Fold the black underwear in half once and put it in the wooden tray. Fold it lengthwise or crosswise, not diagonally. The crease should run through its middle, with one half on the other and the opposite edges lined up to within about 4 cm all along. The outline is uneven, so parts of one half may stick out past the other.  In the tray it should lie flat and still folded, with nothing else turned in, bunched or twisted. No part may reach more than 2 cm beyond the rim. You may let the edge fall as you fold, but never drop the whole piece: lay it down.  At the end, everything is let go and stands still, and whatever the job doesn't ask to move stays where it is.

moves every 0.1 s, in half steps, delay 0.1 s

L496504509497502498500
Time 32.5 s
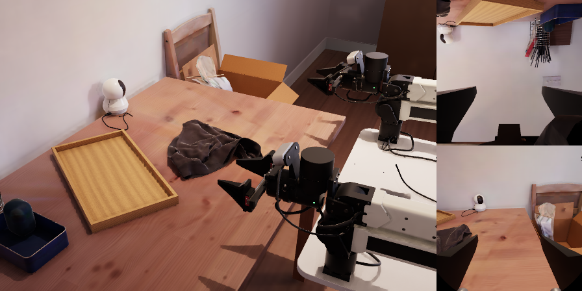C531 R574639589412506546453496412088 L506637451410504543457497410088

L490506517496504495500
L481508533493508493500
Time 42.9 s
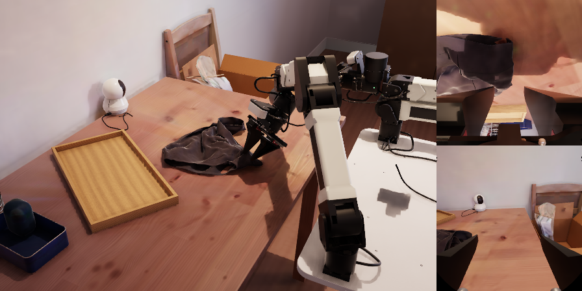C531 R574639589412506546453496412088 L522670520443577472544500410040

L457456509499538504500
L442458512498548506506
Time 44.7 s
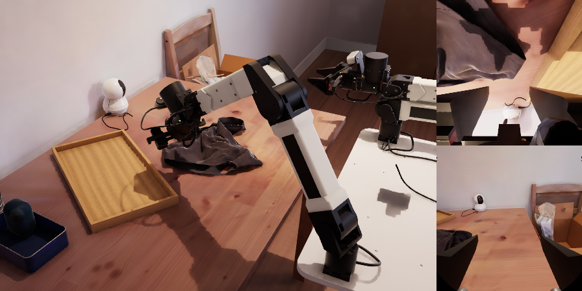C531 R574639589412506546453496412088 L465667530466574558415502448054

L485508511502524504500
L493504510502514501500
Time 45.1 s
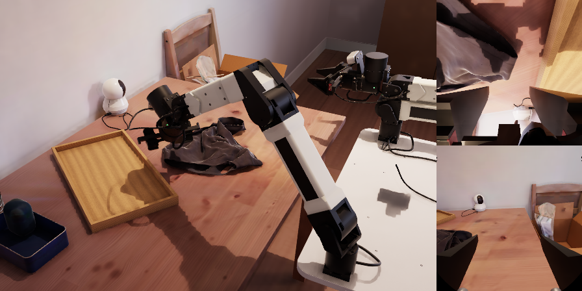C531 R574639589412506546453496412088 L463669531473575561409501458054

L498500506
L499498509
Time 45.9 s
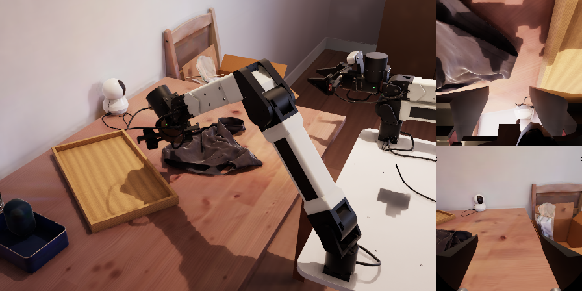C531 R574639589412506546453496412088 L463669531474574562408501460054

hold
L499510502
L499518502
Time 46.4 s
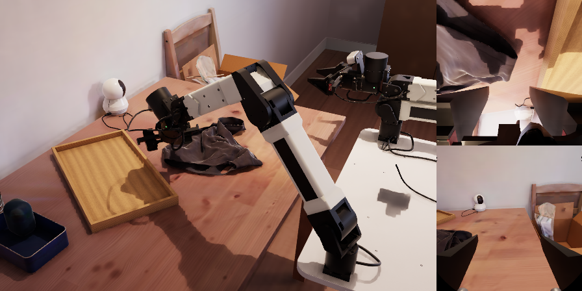C531 R574639589412506546453496412088 L462671532474573562408501460054

L499534502
L498526499500502500500
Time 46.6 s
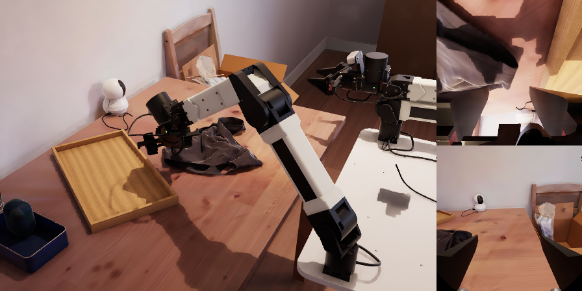C531 R574639589412506546453496412088 L462673533474573563408501461054

L502530494
L503534492
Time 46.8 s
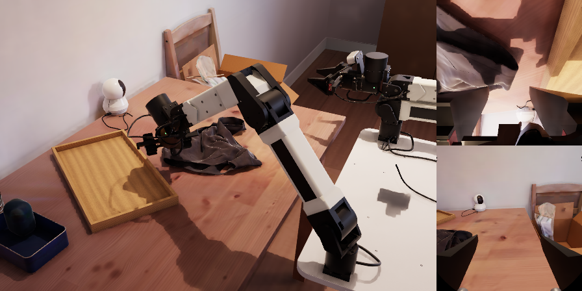C531 R574639589412506546453496412088 L462674533474572565408501462054

L504536491494498498500
L505536489492498497500
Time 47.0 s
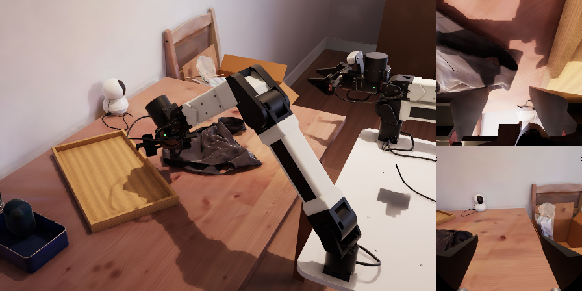C531 R574639589412506546453496412088 L461675534473570566407501462054

L508540489492498494500
L509544487492498494500
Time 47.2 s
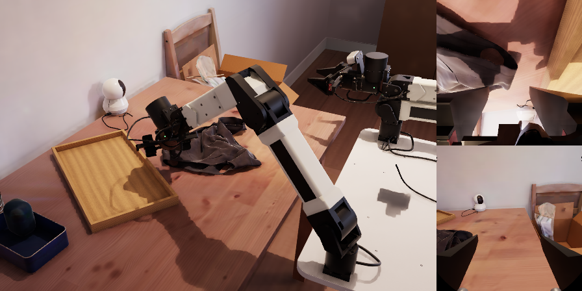C531 R574639589412506546453496412088 L461675534473570566407500462054

L510540485492498494500
L510538485490498493460
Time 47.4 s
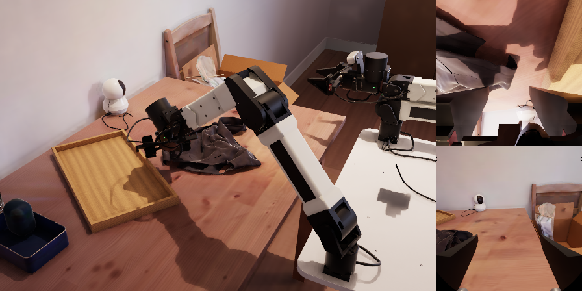C531 R574639589412506546453496412088 L461676534473569567407500463054

L512536484490498493460
L504536478486494495461
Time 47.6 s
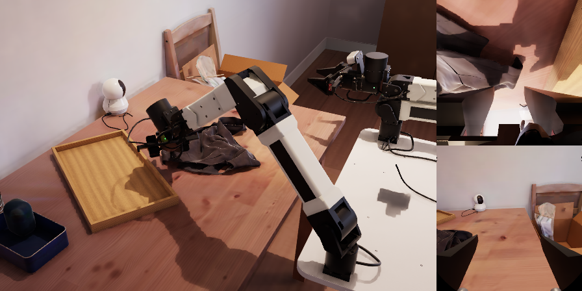C531 R574639589412506546453496412088 L461676535474568569407501464031

L507540476485494494479
L512540479486496492491
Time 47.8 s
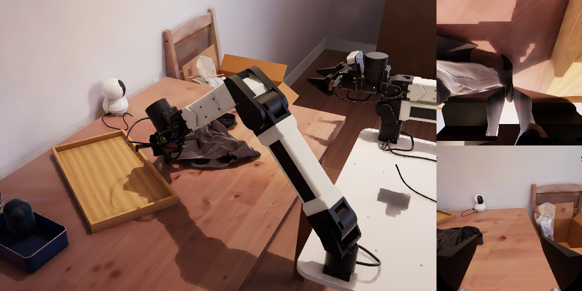C531 R574639589412506546453496412088 L461676535473568568407500463010

L510532483489498492492
L509528484490498493492
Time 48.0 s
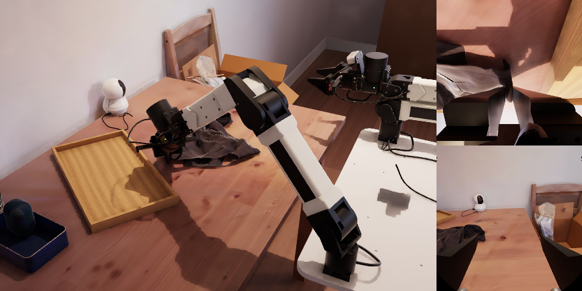C531 R574639589412506546453496412088 L461677535473569567407500463009

L509524484490498493492
L508522486492498494492
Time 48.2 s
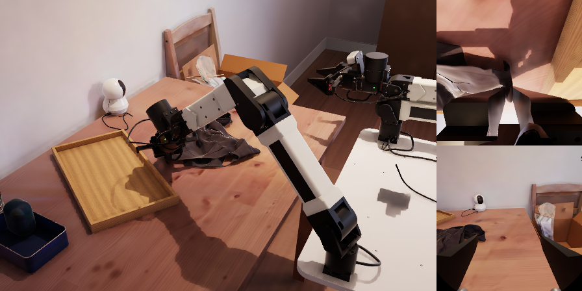C531 R574639589412506546453496412088 L461677535473570567407500463009

L508522486492498494492
L508522486492498494492
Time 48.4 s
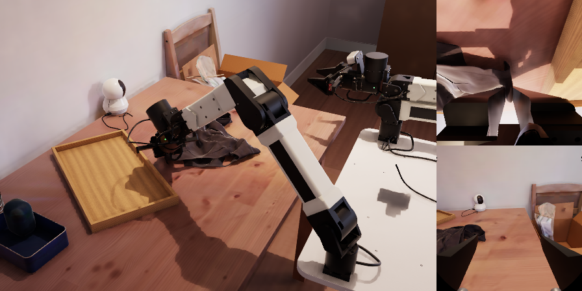C531 R574639589412506546453496412088 L461677534473570566407500463009

L508522486493498495492
L508522486493498495492
L507522487492498494492
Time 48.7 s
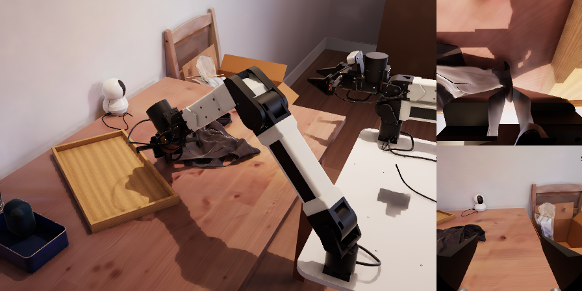C531 R574639589412506546453496412088 L461677534473570567407500463009

L507520487492498494492
L507522487492498494492
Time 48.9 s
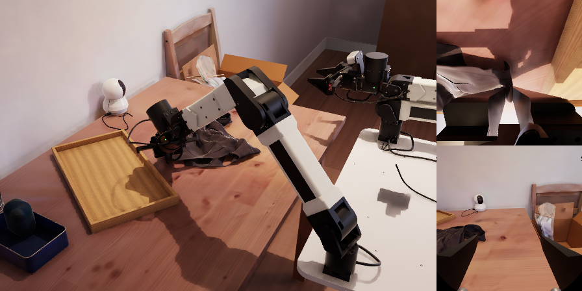C531 R574639589412506546453496412088 L461677534473570566407500463009

L507522487492498494492
L507522487493498495492
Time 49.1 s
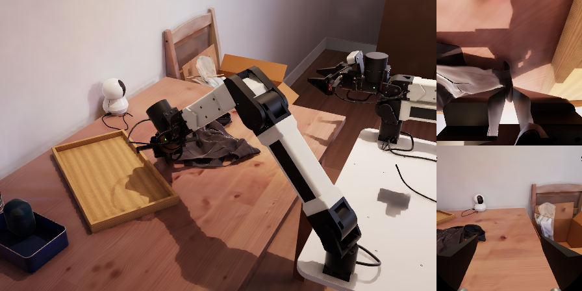C531 R574639589412506546453496412088 L461677534473570566407500463009

L507522487493498495492
L507520487493498495492
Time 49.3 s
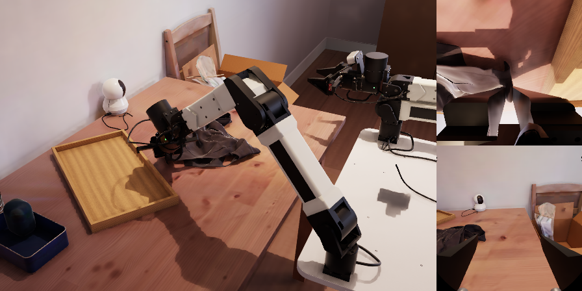C531 R574639589412506546453496412088 L461677534473570566407500463009

L507520487492498494492
L505512486492498494492
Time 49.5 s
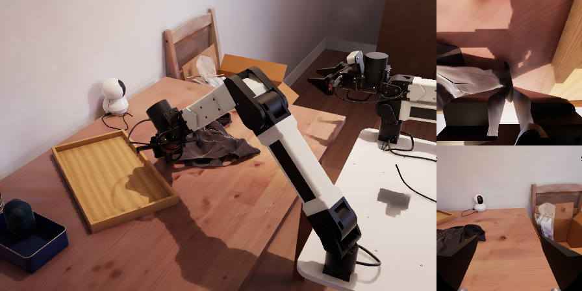C531 R574639589412506546453496412088 L461677534473570566407500463009

L505504486493498495492
L502486484493498495492
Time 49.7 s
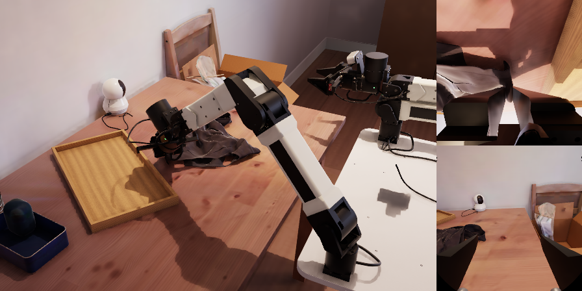C531 R574639589412506546453496412088 L461677534474570566407500463009

L494468484495498497492
L483442483493498503492
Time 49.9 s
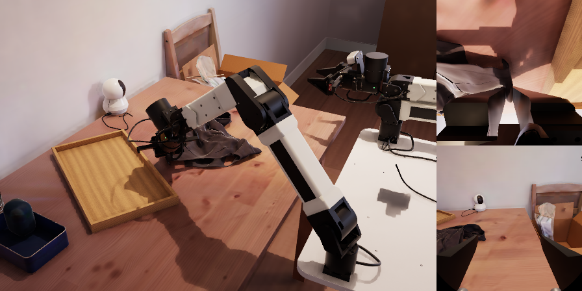C531 R574639589412506546453496412088 L462677533475573564407502462009

L472416485496500509492
L456394486499500519492
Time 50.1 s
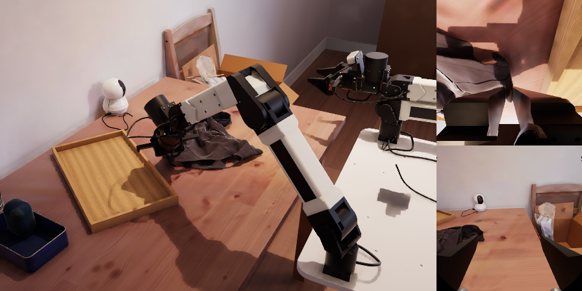C531 R574639589412506546453496412088 L462674529477578558408501461009

L443376491503502527492
L434372489503504534492
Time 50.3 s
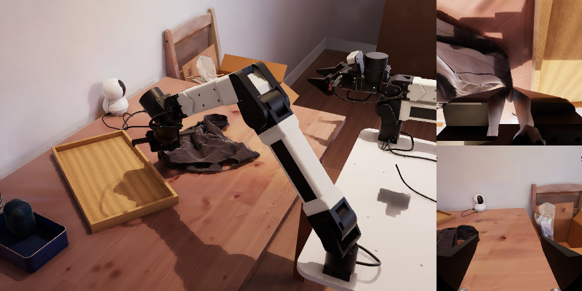C531 R574639589412506546453496412088 L459669527474579556408498461009

L432374485500504537492
L427388482498504540492
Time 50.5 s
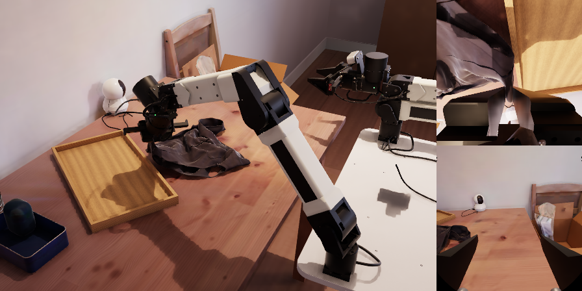C531 R574639589412506546453496412088 L452659523467579552409487461009

L421394480497504542492
L413408474499506543492
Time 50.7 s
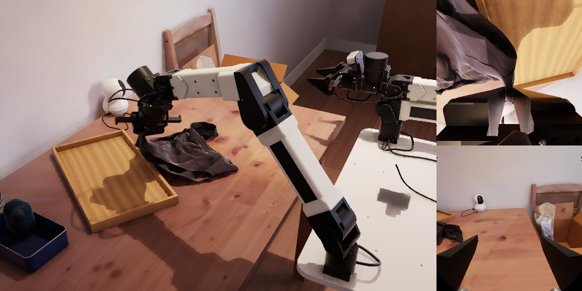C531 R574639589412506546453496412088 L447654521462578550410479463009

L408422471497506545492
L404436468497506545492
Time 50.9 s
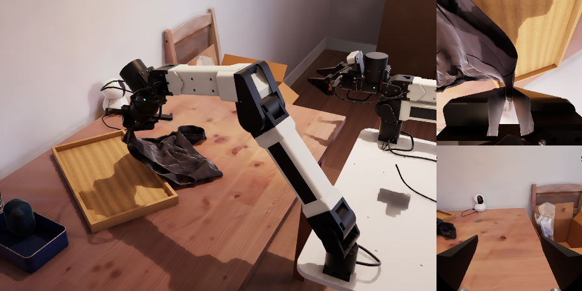C531 R574639589412506546453496412088 L439650516454575547412467466009

L402434469498506548492
L401434471498506550492
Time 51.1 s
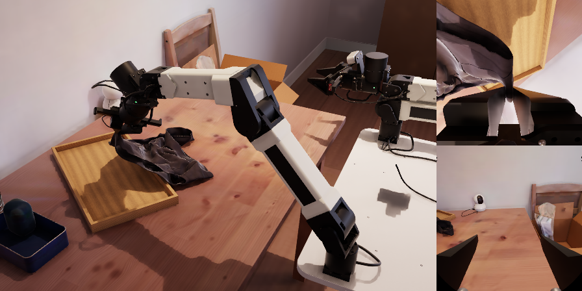C531 R574639589412506546453496412088 L433649512449574544414460468009

L401432471500506552492
L398432471500506552492
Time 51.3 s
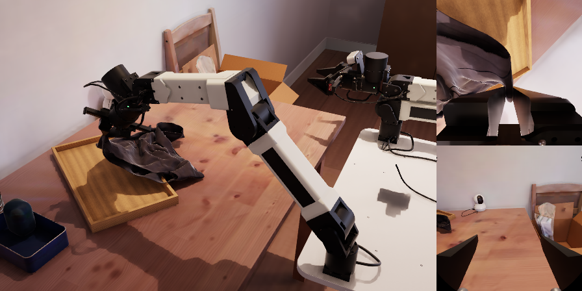C531 R574639589412506546453496412088 L424649507441569542419447473009

L399436469501506550492
L408442471501506547492
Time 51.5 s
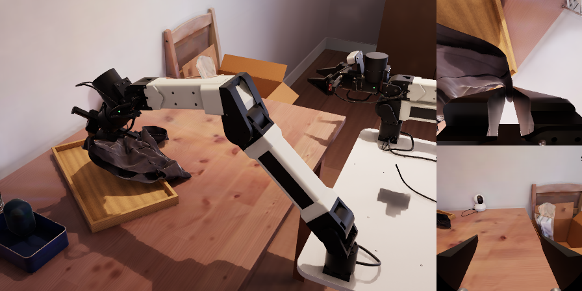C531 R574639589412506546453496412088 L417648504436565541424441475009

L413440474501504547492
L424438480501504543492
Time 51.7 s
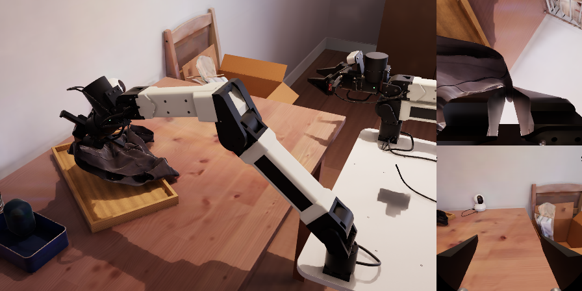C531 R574639589412506546453496412088 L410649499430560539429433477009

L435436488504506540492
L452438495506506533492
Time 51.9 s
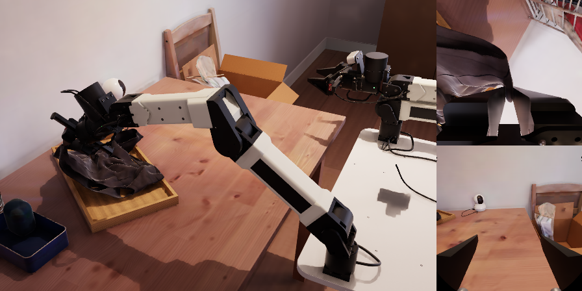C531 R574639589412506546453496412088 L404649496426556537435427479009

L462438502506506529492
L475436511508506523492
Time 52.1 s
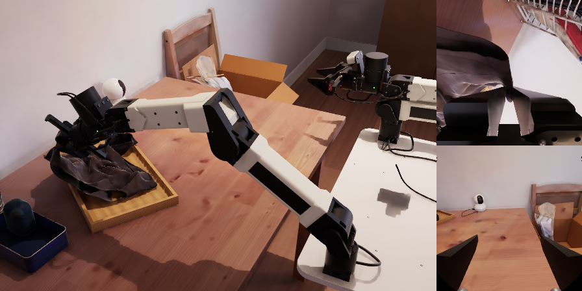C531 R574639589412506546453496412088 L401649494424553536438424481009

L483436513510506520492
L486438512512504518492
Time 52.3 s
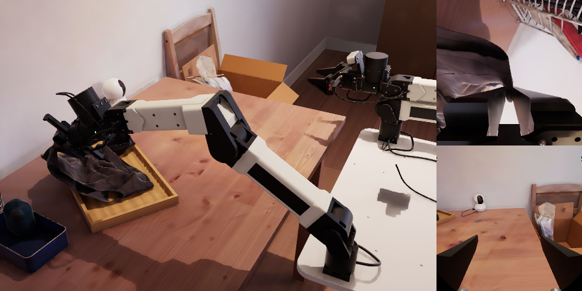C531 R574639589412506546453496412088 L400649494423552536439423481009

L488438513510504517492
L488440513510504517492
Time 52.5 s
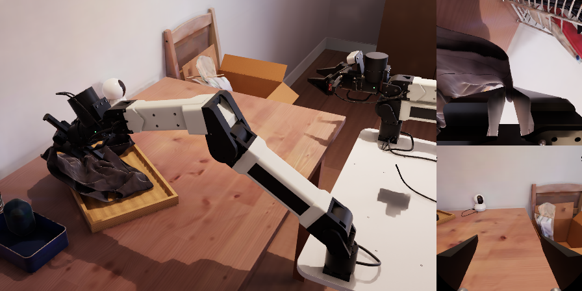C531 R574639589412506546453496412088 L400649494423552536439423481009

L489440512510504517492
L490452510510504514492
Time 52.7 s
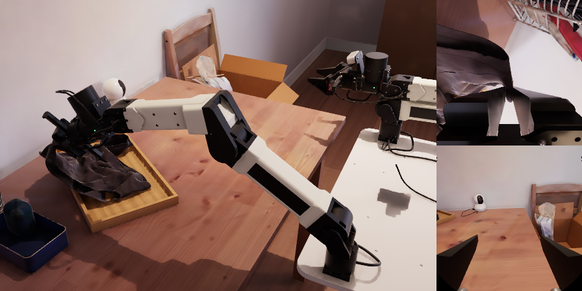C531 R574639589412506546453496412088 L399647494422550537441422481009

L495464507506502509492
L498478503503500507492
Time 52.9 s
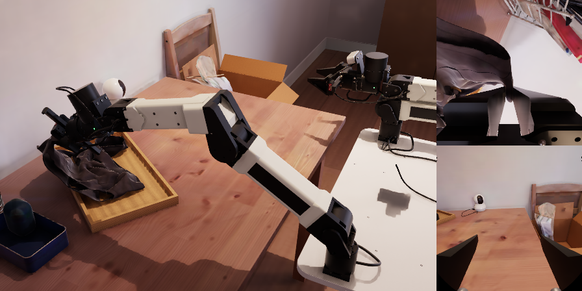C531 R574639589412506546453496412088 L398643495420546539444420479009

L499488502
L500494500
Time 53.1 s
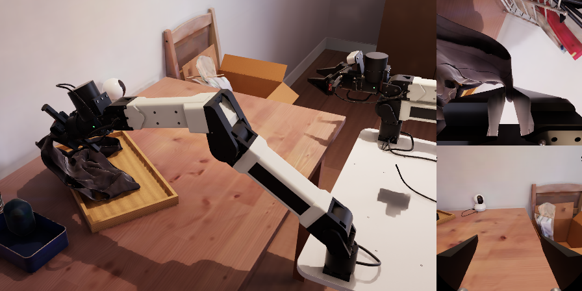C531 R574639589412506546453496412088 L398641495420544540445419479009

hold
hold
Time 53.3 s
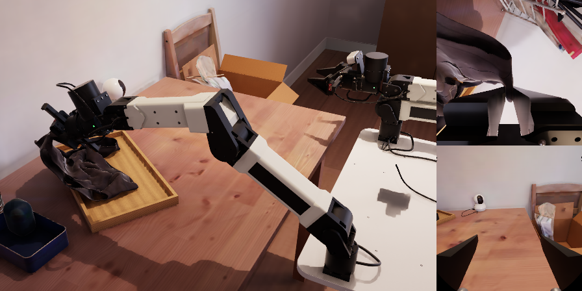C531 R574639589412506546453496412088 L398641495420544540445419479009

hold
hold
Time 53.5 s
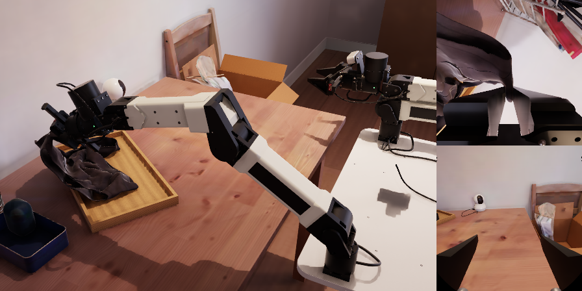C531 R574639589412506546453496412088 L398641495420544540445419479009

L508498506501498498492
L517494510502496497492
L536488521504492491492
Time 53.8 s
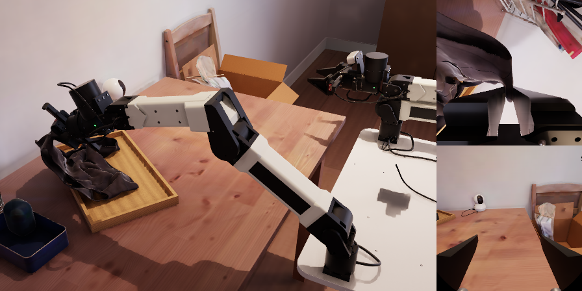C531 R574639589412506546453496412088 L400641496419545539445419478009

L549482531507488487492
L562490537506488485492
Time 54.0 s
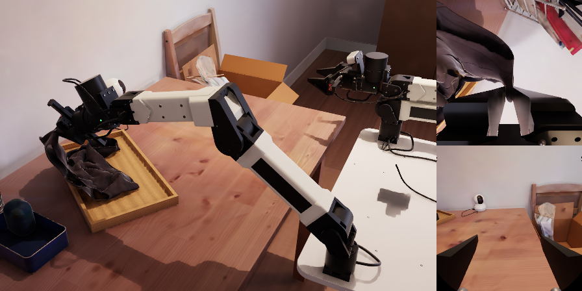C531 R574639589412506546453496412088 L404638499419546537443421475009

L564498538506486485492
L541504522503490490492
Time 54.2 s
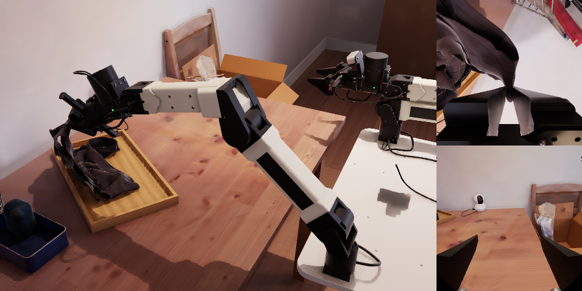C531 R574639589412506546453496412088 L409637503420548536442424473009

L539512521504490491492
L550518526505490489492
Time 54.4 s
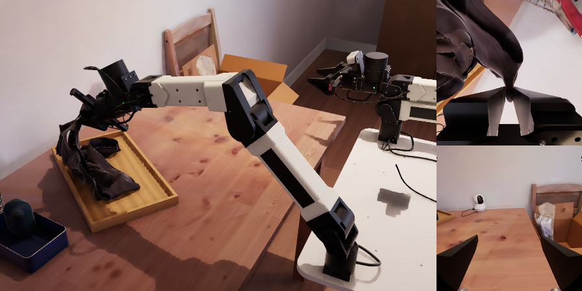C531 R574639589412506546453496412088 L414637506421550535440426470009

L538512520504490491492
L543516529506492492492
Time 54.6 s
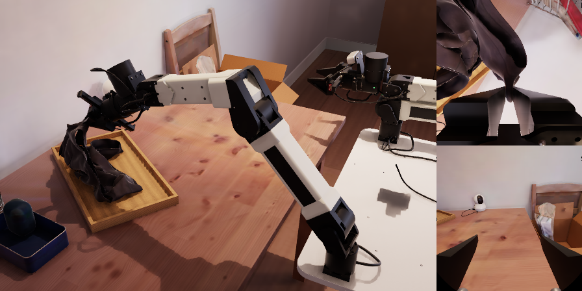C531 R574639589412506546453496412088 L418639508421552533439428468009

L551528529504492491492
L536522518503492495492
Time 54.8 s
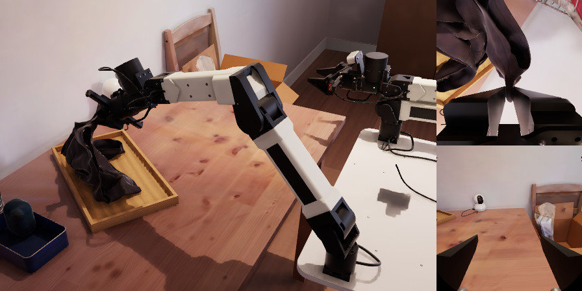C531 R574639589412506546453496412088 L422640511422554532438430465009

L538526522505494496492
L543532523506492495492
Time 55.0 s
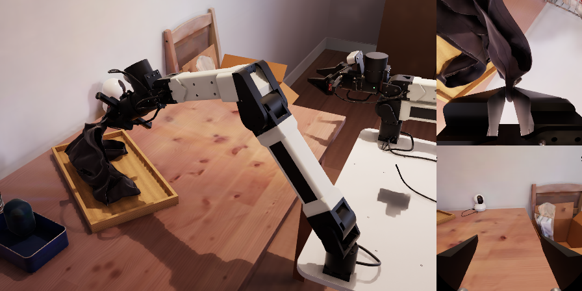C531 R574639589412506546453496412088 L427643514422555531437431464009

L531526515505494496492
L532532521505496496492
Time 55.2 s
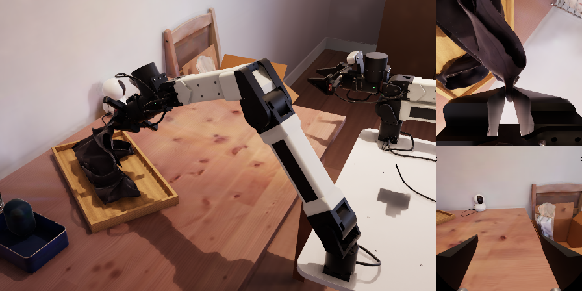C531 R574639589412506546453496412088 L431646516423556530437433462009

L535540520505494496492
L536554518505494496492
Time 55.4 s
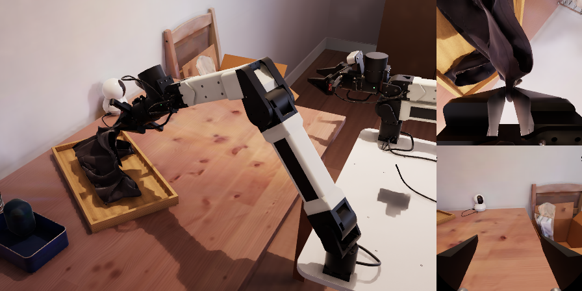C531 R574639589412506546453496412088 L434649518422555531437433459009

L533560516501496496492
L518548503500496497492
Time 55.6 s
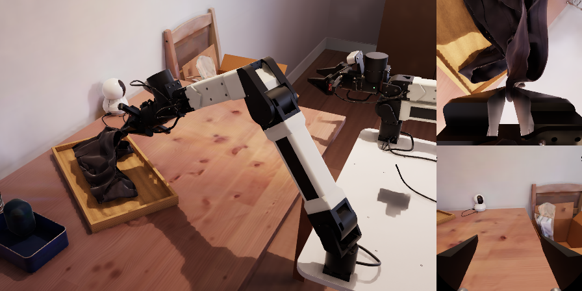C531 R574639589412506546453496412088 L438653521423555532436435459009

L510536500501494498492
L509534501
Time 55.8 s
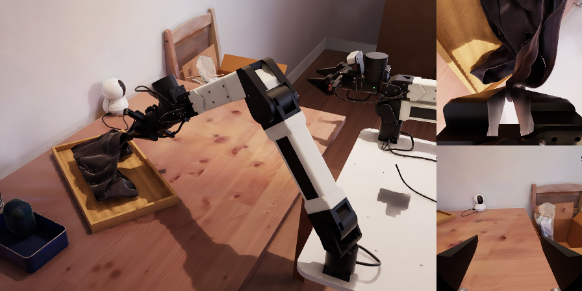C531 R574639589412506546453496412088 L440657521423555531437435458009

L509534501
L510532503
